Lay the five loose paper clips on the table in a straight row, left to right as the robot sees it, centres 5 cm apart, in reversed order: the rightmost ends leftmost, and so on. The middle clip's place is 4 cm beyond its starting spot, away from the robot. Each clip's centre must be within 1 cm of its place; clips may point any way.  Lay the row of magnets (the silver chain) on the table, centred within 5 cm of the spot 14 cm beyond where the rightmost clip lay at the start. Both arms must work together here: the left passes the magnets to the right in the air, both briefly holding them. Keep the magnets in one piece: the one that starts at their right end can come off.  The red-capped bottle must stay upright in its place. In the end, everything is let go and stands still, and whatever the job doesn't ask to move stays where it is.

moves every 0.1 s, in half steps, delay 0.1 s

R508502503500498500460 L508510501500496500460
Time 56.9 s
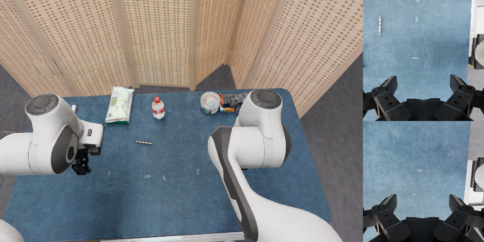C561 R552692327502600498504498400085e553608210 L427693323500600498502498400085e429608205

R518504503500496500460 L516520503500494500460
R526512508500484500460 L536542505500490500460
R535520513500474500460 L554566508500486500460
R537524513500472500470 L562574506498486498471
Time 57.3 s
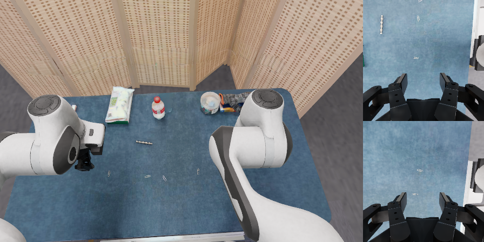C561 R552692327501600498506498400054e554608210 L427694323500600499504499400053e429608205

R537538517498470500479 L566586507498486498479
R535548519498466498490 L566590507496486498490
R532556522498464498500 L568592509496488498500
R530562524498464498500 L568596509496488498500
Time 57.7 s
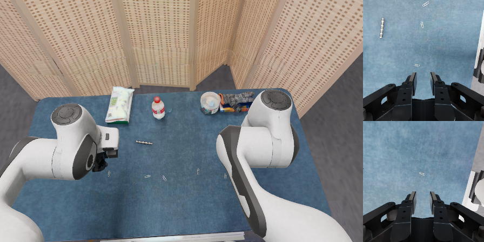C561 R557694330500600500522500402024e555607212 L436704325499600501511501401024e430607209

R528566526496462498500 L570598509496488496500
R528568526496462498500 L568596507496488496500
R526570528496462498500 L566598507494488496500
R524570528496462498500 L564600507494488498500
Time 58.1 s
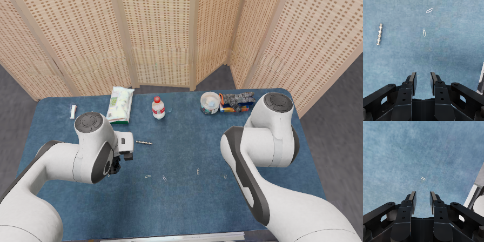C561 R561701333500600501538500408024e557605217 L445716326499600502516502401024e431604217

R524570528496462498500 L562600506494488498500
R522570526496462498500 L562602504494488496500
R522570526498462498500 L562606502494488496500
R520570526498462498500 L558604502494488496500
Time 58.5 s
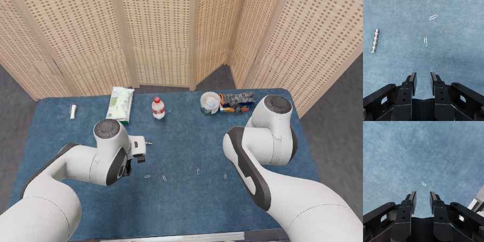C561 R565709337500600500554500416024e558603225 L453728328498600502520502402024e433601230

R518566523498462498500 L556608500496488496500
R517564521496462498500 L552610500496488496500
R517560519496464498500 L548608499496488498500
R513546515496474498500 L534582498494490500500
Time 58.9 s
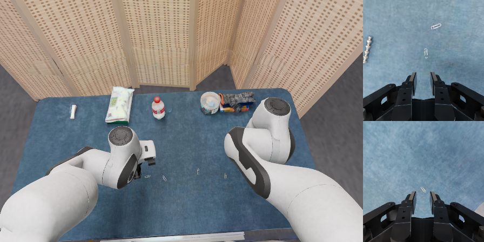C561 R567716340499600501568501427024e559601232 L460741329500600502525502403024e435600244

R511538513498476498500 L524576500494494500500
R511532513498476498500 L518566505
R509528513498476498500 L515562509
R509526511498480496500 L513558509
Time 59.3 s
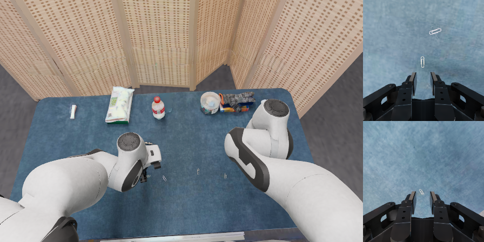C561 R568721341499600500576501435024e560601237 L464750328500600501528501404024e436601256

R509524511498482496500 L514554507
R509522511498484496500 L512548507
R509520509498488498500 L508538507
R509520509498490498500 L504534506
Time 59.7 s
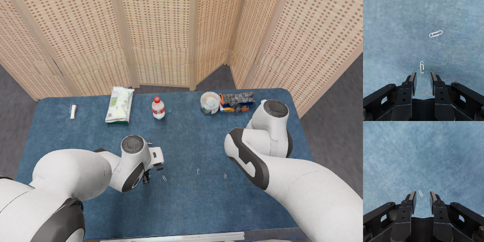C561 R568722342499600501580501440024e560600238 L465755328500600501528501404024e437603263

R509520509498490498500 L501534508
R507520509498490496500 L502534506
R507520509498490496500 L504538506
R507520509498490496500 L504536504
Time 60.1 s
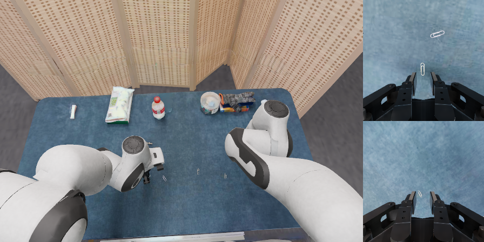C561 R568722342499600501582502443024e560600239 L465758329500600501528501404024e437604267

R507518509498492498500 L506530502
R508518507496494498500 L506526502
R508516507496494498500 L506520502
R508516507498496498500 L506518502
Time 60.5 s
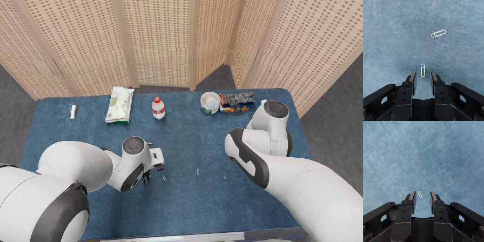C561 R568723342499600501583502444024e560600240 L465760329500600501529501404024e436605270

R505514508 L506516502
R506510506 L506516500
R504504504 L506514500
L504508500
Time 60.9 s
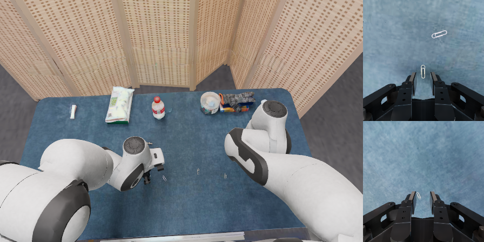C561 R569725343499600500584501445024e561600242 L466761329500600500529500404024e436606271

hold
hold
R498498496 L498496500
R498498496 L498494500
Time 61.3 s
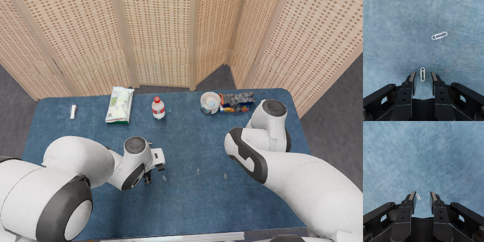C561 R569725344500600500584500446024e560600243 L466762329500600499529499404024e437607273

R498498496 L498496500
R498498496 L498496500
R498498496 L498496500
R498498496 L498496498
R498498496 L498496498
R498498496 L498496498
R498498496 L498500500
R498498496 L498504500
R498498496 L498510500500502500500
R498498496 L498514498
R498498496 L500520498500504500500
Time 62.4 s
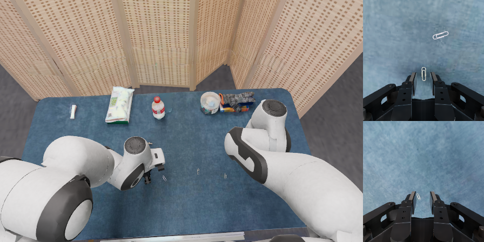C561 R569725344500600500584500446024e560600243 L466762330500600500528500404024e437607274

R498498496 L502524496
R498498496 L502528494
L504528494
L502524494
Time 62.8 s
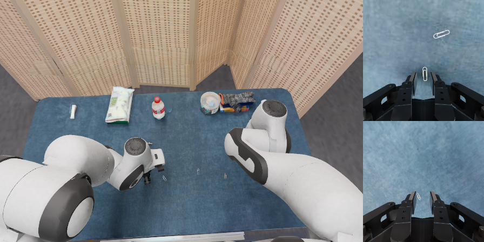C561 R569725343500600500584500446024e561600242 L466763330499600501527501404024e437607274

L502520496
L502516498
L504514500
L504516500
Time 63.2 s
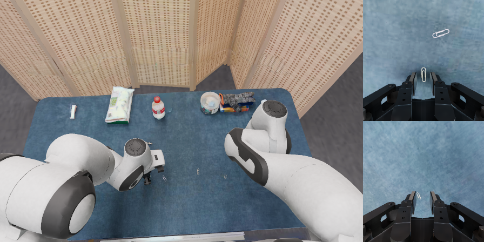C561 R569725343499600500584501446024e561600242 L466764329499600501527501404024e437608276

L504518500
L504516500
L502514502
L502508504
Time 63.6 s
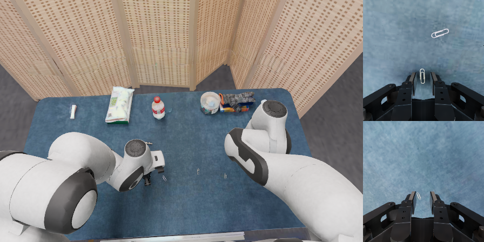C561 R569725343499600500584501446024e561600242 L466766329500600500527500404024e437608277

L502504504
L502504504
L502504504
L502504504
L502504504
L502504504
L502504504
L502504504
L502504504
L502504504
L502504504
L502504504
L502504504500500500485
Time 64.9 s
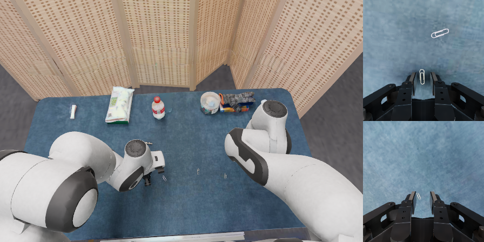C561 R569725343499600500584501446024e561600242 L466767329500600500527500404024e438609278

L502504504500500500485
L502504504500500500485
L497500510e498502504
L495494508
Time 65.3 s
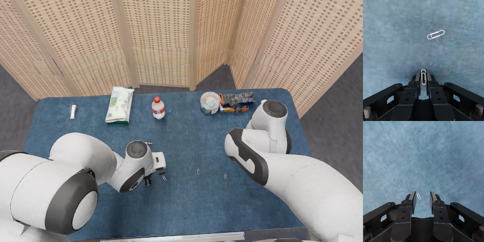C561 R569725343499600500584501446024e561600242 L467767328500600500526500403009e438608277

L498488504
L498478502
L498470502
L498464502
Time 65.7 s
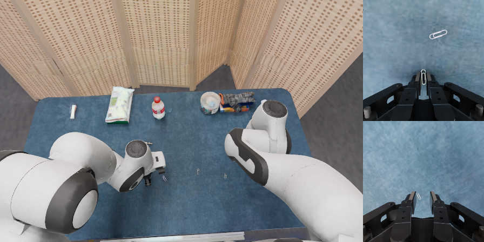C561 R569725343499600500584501446024e561600242 L467766328500600500526500404009e438609277

L494460502
L490464499
L486468497
L486472495
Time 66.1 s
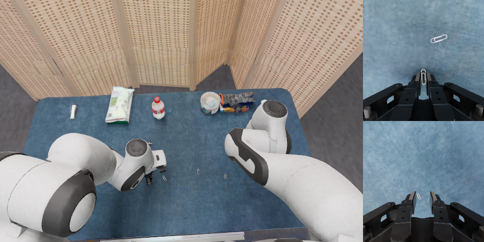C561 R569725343499600500584501446024e561600242 L468765329501600501527501404009e437608276

L486476493
L486476493
L486476493
L488478495
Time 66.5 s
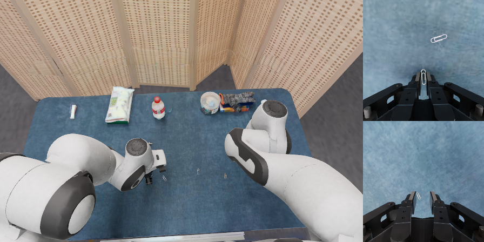C561 R569725343499600500584501446024e561600242 L467764329500600500527500404009e437607275

L490482495
L492490493
L495498492
L498502494
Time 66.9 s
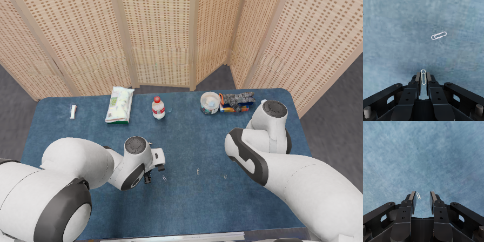C561 R569725343499600500584501446024e561600242 L466761329500600500527500404009e437606272

L500504496
L502504502
L504504504
L504504504
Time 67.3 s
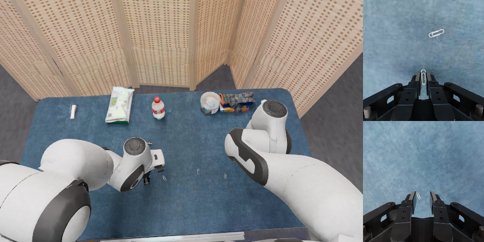C561 R569725343499600500584501446024e561600242 L466761328499600500527500404009e437606271

L504504504
L504504504
L504504504
L504504504
L504504504
L512498507500498498500
L518494507500496498500
L541490515500482498500
L563484521500472500500
L584486526498462500500
L598490527496460502500
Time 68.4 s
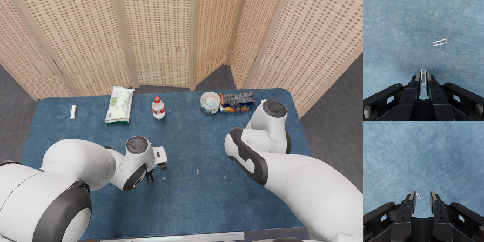C561 R569725343500600500584500446024e561600242 L470759330501600502534501406009e438606271

L591496523496464502500
L590508525494464502500
L582518524494464502500
L573524523494466502500
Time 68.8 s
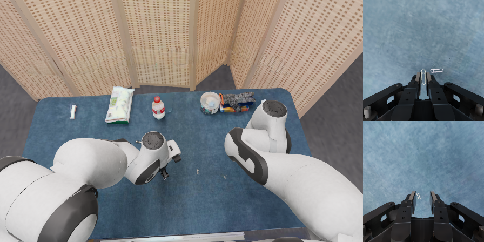C561 R569725343500600500584500446024e561600242 L484756334501600502551501414009e441607272

L549524520494476504500
L539528517494476504500
L531528516496476506500
L529526516498476506500
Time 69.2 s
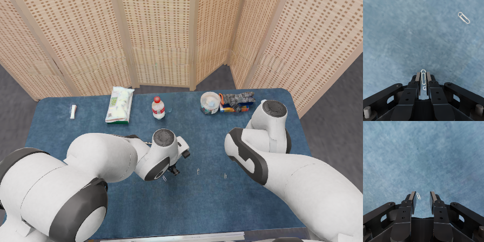C561 R569725343500600500584500446024e561600242 L492758336502600501560500420009e444609276

L527524514498480506500
L521524512498484506500
L513526511498488506500
L507526511498492506500
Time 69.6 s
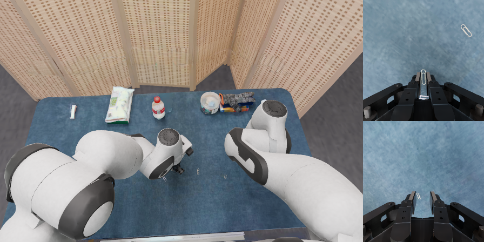C561 R569725343500600500584500446024e561600242 L496760337503600500569498428009e446611279

L503526510500494506500
L501524508500496506500
L503522508500498506500
L503520508
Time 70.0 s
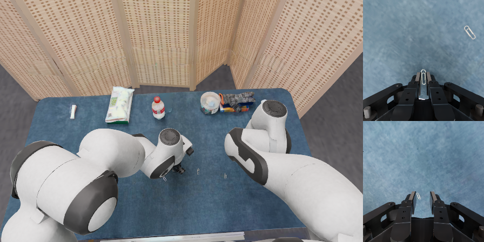C561 R569725343500600500584500446024e561600242 L496762337502600499571498430009e447612281

L503518510
L503518510
L503516510
L503514508
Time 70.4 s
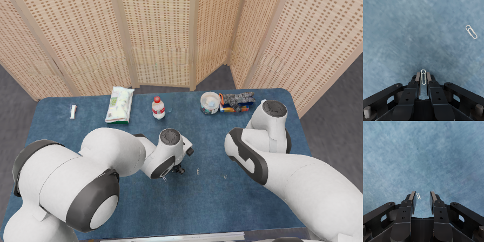C561 R569725343500600500584500446024e561600242 L496764337502600499571498430009e448613282

L505512508
L503512508
L505510508
L504508504
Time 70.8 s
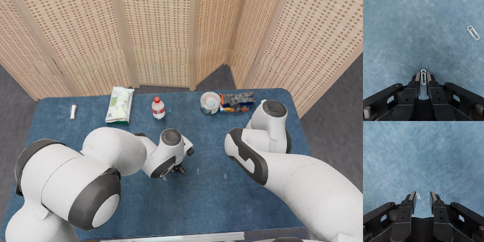C561 R569725343500600500584500446024e561600242 L496764338501600499571499430009e448614283

L502504502
hold
hold
L496496500
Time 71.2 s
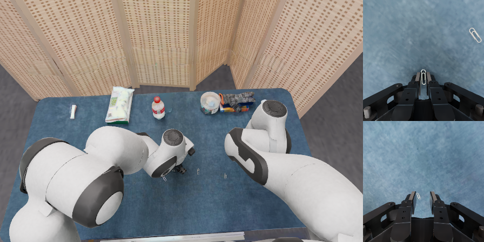C561 R569725343500600500584500446024e561600242 L497766338500600499571500430009e449615284

L498496500
L498496500
L498496498
L498496498
L498496498
L498496498
L498496498500500500515
L498498498500500500515
L494484498500498500515
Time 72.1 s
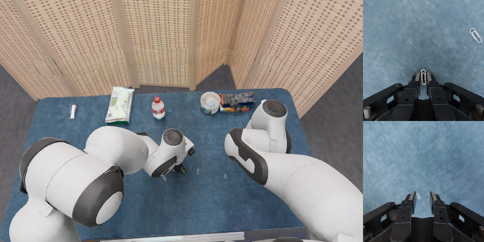C561 R569725343500600500584500446024e561600242 L497766338500600500571500430015e449615284

L490470497
L462448495500484500500
L434430493500468500500
L411430486500462498500
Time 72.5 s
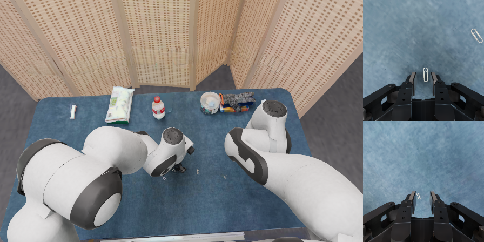C561 R569725343500600500584500446024e561600242 L495763339499600500573500432024e448613282

L397438477500462498500
L394448468500464498500
L420464468500474498500
L420472470500476498500
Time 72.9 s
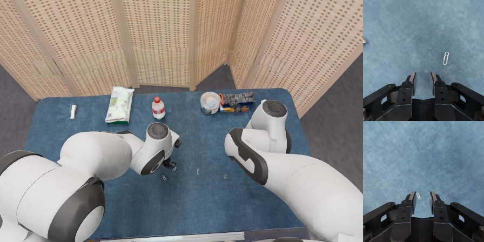C561 R569725343500600500584500446024e561600242 L482755340499600500584501445024e442608274

L418478472498474496500
L408480473498472496500
L423482476500478496500
L419484478500480496500
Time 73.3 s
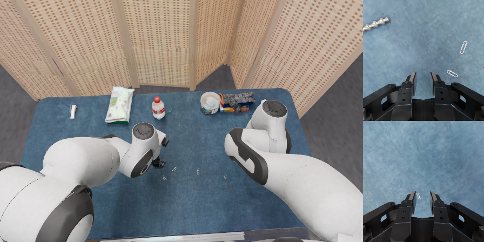C561 R569725343500600500584500446024e561600242 L470753338498600500590501456024e438605269

L417486478500480496500
L407488477500478496500
L425488479502484496500
L423492478502482496500
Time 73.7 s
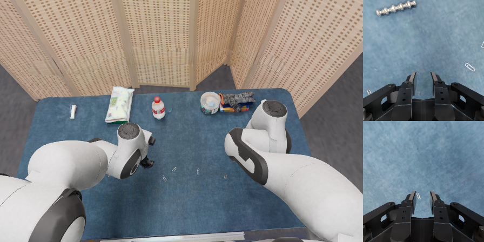C561 R569725343500600500584500446024e561600242 L458752337498600499594502466024e435603265

L421494480502480494500
L411496480502478494500
L427496483504482494500
L425502483504482494500
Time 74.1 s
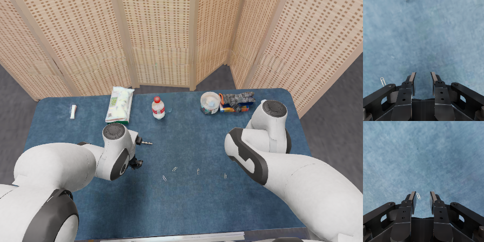C561 R569725343500600500584500446024e561600242 L446752335498600498597502476024e433603263

L425508483506478494500
L415512482506474496500
L431510485504480496500
L433520485504482496500
